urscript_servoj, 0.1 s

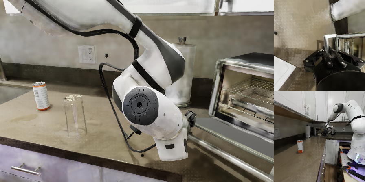R joints -29 28 -17 -113 106 147 -16, 541 -477 66, 78 -14 -62, 54 -37 76, 20. Camera -1 -548 426, 84 39 -37, 42 -91 0
servoj([-0.5074, 0.4920, -0.3046, -1.9664, 1.8441, 2.5708, -0.2880])
rq_move(196)

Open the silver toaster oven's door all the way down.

servoj([-0.5034, 0.4977, -0.2990, -1.9853, 1.9318, 2.5835, -0.3548])
rq_move(255)
